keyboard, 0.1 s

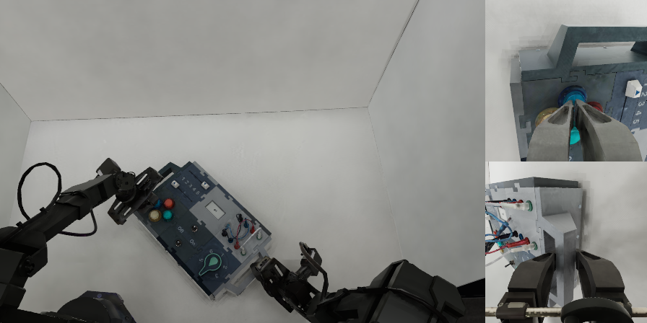R 44 936 192, -52 70 49, 50 72 -49, 23. L -230 898 362, 21 96 21, 68 -29 67, 0. Camera 1013, 1 88 47, 100 -1 0

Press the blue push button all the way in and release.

R> x12 L> f2
